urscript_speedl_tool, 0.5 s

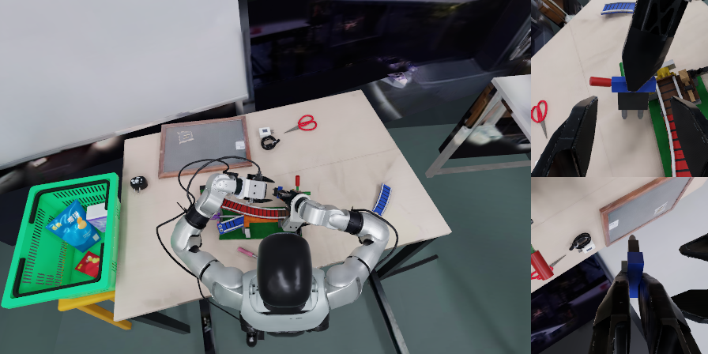R 29 862 451, -49 56 66, -83 -54 -16, 9. L -6 845 450, 82 55 15, -15 46 -88, 51. Camera 1095, -2 86 51, 100 2 0

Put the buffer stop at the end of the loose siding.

speedl(in_tool([0.000, 0.000, 0.000, 0.00, 0.00, -0.01]), a=5) # right
rq_move(255) # right
speedl(in_tool([-0.006, -0.001, 0.044, 0.01, 0.00, -0.01]), a=5) # left
rq_move(96) # left
